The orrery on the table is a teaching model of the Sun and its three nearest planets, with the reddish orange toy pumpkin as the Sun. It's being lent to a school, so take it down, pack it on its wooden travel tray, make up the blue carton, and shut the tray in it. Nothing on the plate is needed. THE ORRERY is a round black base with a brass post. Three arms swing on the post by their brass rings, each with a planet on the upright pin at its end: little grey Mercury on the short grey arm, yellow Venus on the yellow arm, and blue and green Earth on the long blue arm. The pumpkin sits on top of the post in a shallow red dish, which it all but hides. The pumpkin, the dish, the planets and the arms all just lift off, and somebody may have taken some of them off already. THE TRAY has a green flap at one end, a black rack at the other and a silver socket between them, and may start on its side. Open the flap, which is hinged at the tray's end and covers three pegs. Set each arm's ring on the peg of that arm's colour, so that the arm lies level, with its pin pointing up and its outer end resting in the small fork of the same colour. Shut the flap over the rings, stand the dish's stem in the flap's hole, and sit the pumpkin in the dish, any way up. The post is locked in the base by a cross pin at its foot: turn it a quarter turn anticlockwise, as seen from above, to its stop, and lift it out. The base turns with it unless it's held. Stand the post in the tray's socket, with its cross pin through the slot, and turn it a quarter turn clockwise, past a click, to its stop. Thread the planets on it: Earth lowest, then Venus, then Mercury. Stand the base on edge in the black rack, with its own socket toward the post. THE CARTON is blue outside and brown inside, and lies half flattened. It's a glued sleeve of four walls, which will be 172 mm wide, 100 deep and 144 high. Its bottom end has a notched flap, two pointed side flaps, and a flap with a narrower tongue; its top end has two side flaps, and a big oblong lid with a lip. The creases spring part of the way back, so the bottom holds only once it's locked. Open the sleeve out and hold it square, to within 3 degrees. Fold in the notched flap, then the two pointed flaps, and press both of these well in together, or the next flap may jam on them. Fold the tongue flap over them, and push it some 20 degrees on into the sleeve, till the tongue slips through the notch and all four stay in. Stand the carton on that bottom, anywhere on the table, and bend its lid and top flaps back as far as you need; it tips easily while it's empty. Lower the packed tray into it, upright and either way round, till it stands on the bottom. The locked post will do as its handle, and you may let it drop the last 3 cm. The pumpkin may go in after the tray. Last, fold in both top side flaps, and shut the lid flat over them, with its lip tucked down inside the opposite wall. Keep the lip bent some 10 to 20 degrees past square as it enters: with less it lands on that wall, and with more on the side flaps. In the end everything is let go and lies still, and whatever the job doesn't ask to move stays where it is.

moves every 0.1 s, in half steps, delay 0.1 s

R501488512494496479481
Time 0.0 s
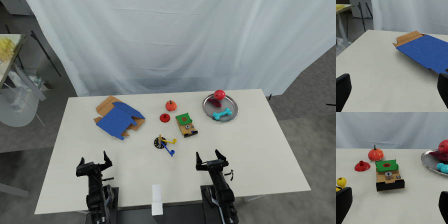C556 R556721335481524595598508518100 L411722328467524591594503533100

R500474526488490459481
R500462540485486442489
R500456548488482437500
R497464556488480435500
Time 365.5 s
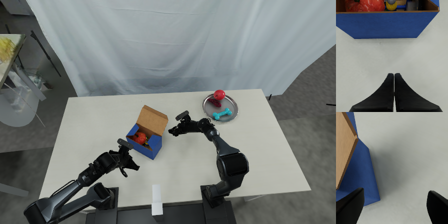C556 R515731375435570530568535564072 L459721324523589539587499450000

R461520575504492522500
R458514566502492518500
R466506547503494512500
R473502534503494510500
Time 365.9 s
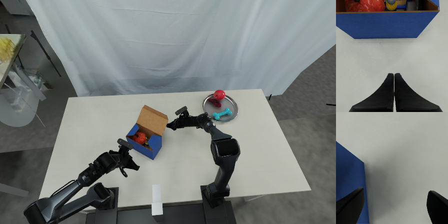C556 R510735387428564529563541565072 L459721324523589539587499450000

R478498516501494506500
R484494505501494506500
R486492499502494504500
R486490497502494504500
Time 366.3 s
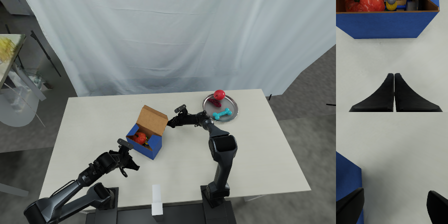C556 R509736389427562529562542566072 L459721324523589539587499450000

R488492497
R488492497
R490494497
R494496497
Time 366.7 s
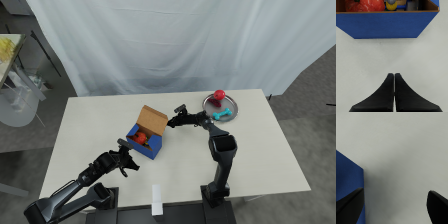C556 R508735389426561528561543567072 L459721324523589539587499450000

R496498500
hold
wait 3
R492472481
R481444462
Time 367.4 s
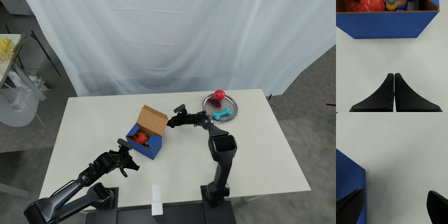C556 R507735389426561528560543568072 L459721324523589539587499450000

R476422450498502498500
R473420439
R472436431
R469448423
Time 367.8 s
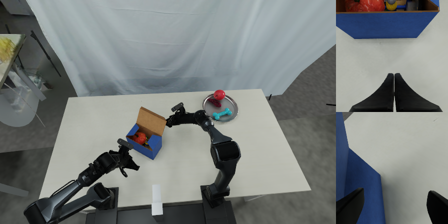C556 R502720380425560528559543568072 L459721324523589539587499450000

R463470416
R462486414
R461510420
R461528426500506498500
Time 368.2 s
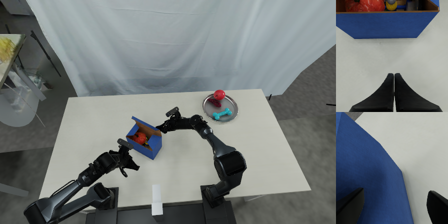C556 R494716366425561526559543569072 L459721324523589539587499450000

R461536446
R459534462
R472534477
R486538483
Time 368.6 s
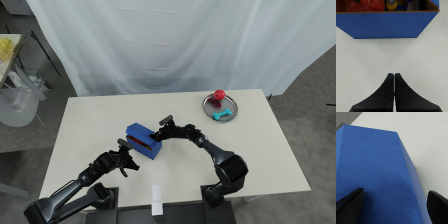C556 R487720359425560529560543567072 L459721324523589539587499450000

R497536486
R503532490
R505524492
R507522495497500494500
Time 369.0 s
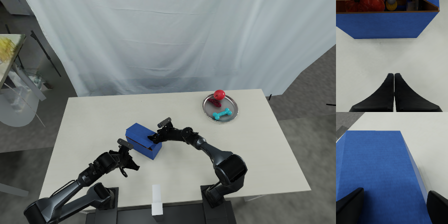C556 R486721358425559529560543567072 L459721324523589539587499450000

R507522495497500494500
R507522495497500494500
R507520495
R506516497
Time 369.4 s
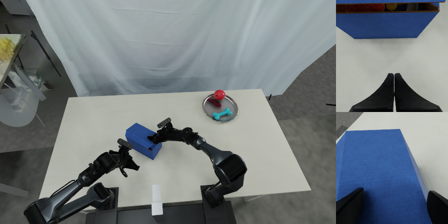C556 R486723357425560529560544567072 L459721324523589539587499450000

R506510499
R504504500
hold
hold
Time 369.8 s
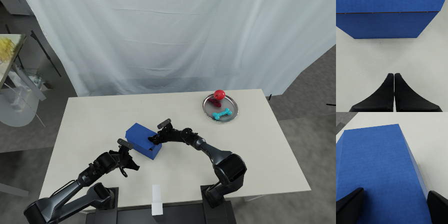C556 R486724357426561528561543567072 L459721324523589539587499450000

hold
L510498521494500503500
L522496540489498507500
L531494555487500509500
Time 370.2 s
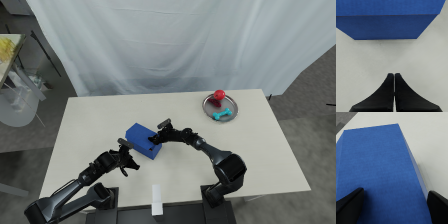C556 R486724357426561529561543567072 L460720327522590538587500451000

L533496559485500509500
L527506551487500507500
L522516542489500505500
L515514532494500501500
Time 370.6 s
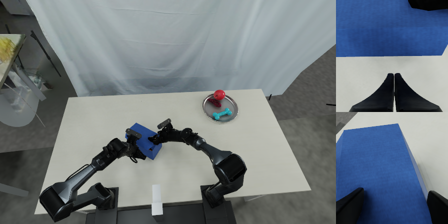C556 R486724357426561529561543567072 L465721336517593532587501451000

L513508529
L514508525
L512512521
L510516517
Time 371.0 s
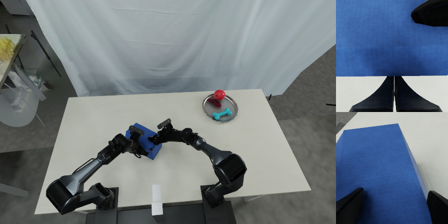C556 R486724357426561529561543567072 L467723339516594530587501451000

L510516519
L512516523
L516516528
L514510523504500496500
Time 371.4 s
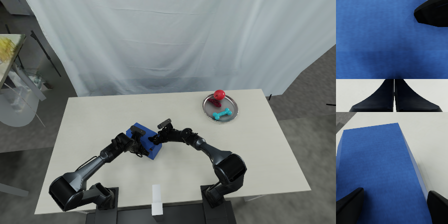C556 R486724357426561529561543566072 L468726340515595528587501451000

L512502521507500495500
L510496517507500495500
L511496515507500495500
L509496515507500495500
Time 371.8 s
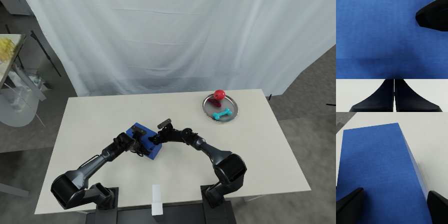C556 R486724357426561529561543566072 L468727341515595528587501451000

L509494515505500494500
L509494513505500494500
L507494513504500496500
L505492511
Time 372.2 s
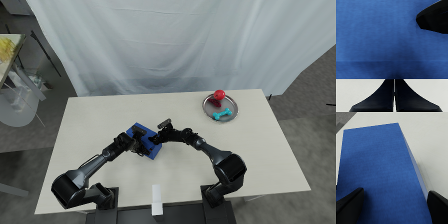C556 R487724358426561529562543566072 L468727342516595528587500451000

L505492507
L503492506
L504494504
L504494504
L502494504
L502494504
L502496502
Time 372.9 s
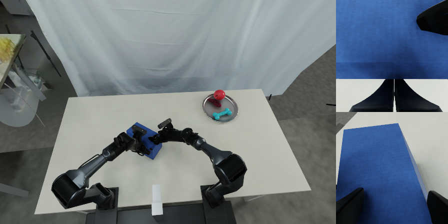C556 R487724358426561529562543566072 L469727342516594529587500451000

hold
R498502498
hold
L495494488
L488490475502500498500
L486490473
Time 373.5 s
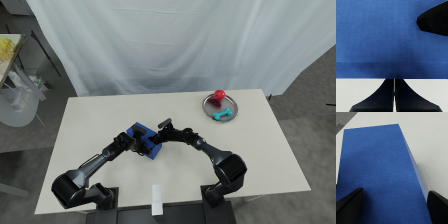C556 R487724358426561529562543566072 L469725342517594531587500451000

L487494469509498495500
L487502465515498491500
L491504465523500488500
L487514465523500492500
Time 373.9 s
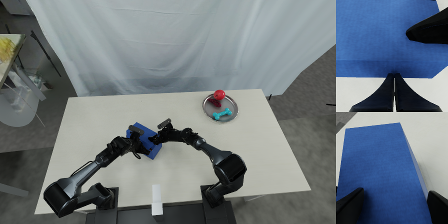C556 R486724357426561529561542567072 L470719341528585545587497451000

L485520466525500492500
L485522468525498492500
L485524470525498492500
L484524474525496492500
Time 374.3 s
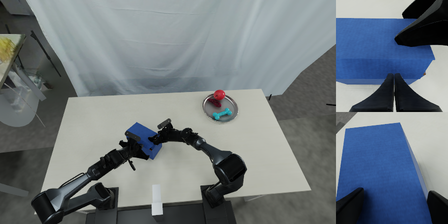C556 R486724357426561529561542567072 L472716339538570560586497449000

L480528480514496499500
L475534486503496506500
L473538489497496514500
L471542489493494515500
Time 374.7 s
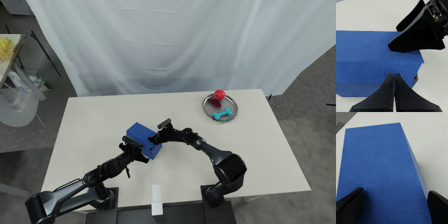C556 R486724357426561529561542567072 L474714338543561567586496449000

L471544489493494515500
L469544489492494517500
L471538491493494515500
L478524496495494512500
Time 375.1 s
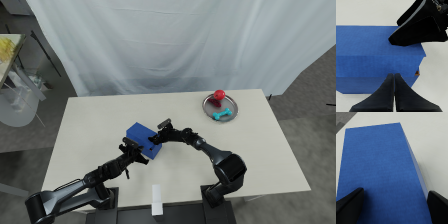C556 R486724357426561529561542567072 L472718337540564566586498450000

L486512499497496506500
L494504499
hold
hold
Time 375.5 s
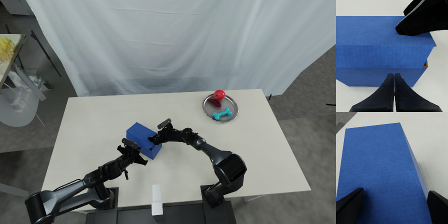C556 R486724357426561529561542567072 L470720337537566566587500451000

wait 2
R500500500 L503506508
R500500498 L507510517
L510512519
L512508519
L510510517
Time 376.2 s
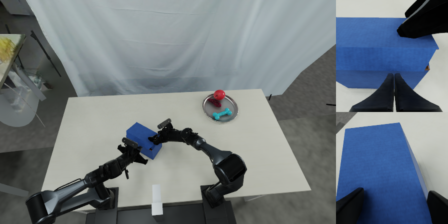C556 R486724357426561529561543567072 L470720338537565566587500451000

L509512515
R500502498 L511514515
L511516515
R500504498 L511516515
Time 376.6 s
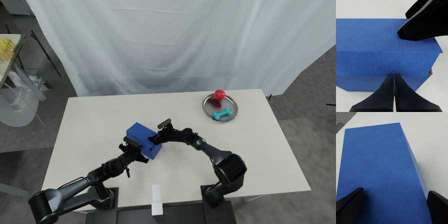C556 R487724357426561529561542567072 L471722340537565566587500451000

L511516513
L511514513
R496498502 L511510513
R496498502 L511508513
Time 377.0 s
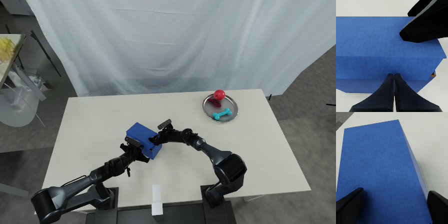C556 R487725357427562529562542566072 L472724342537565566587500451000

R496498502 L511508513
L509506511
L509504509
L507502507
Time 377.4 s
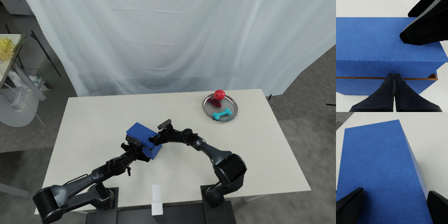C556 R487725357427562529562542567072 L473725342537565566587500451000

L507502507
L505502507
L506502505
L506500505
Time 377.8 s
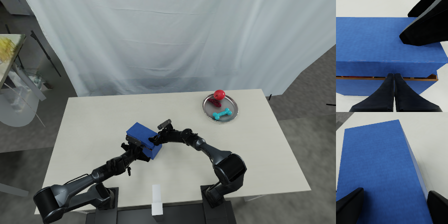C556 R487725357427562529562542567072 L473725343537565566587500451000

L504500502
L504498502
L504498500
hold
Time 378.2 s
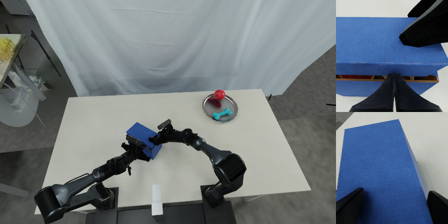C556 R487726357427562529562542567072 L473726343537565566587500451000

hold
hold
L502496500
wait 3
L500496500
L500496498
R500500500 L500498498
R500502500
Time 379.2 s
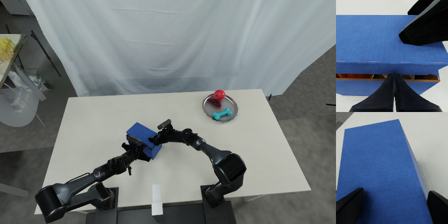C556 R487726357427562529562542567072 L473726343537566566587500451000

R500504500 L500500498
R500508500
R500510498 L498502498
R502514498 L498502496
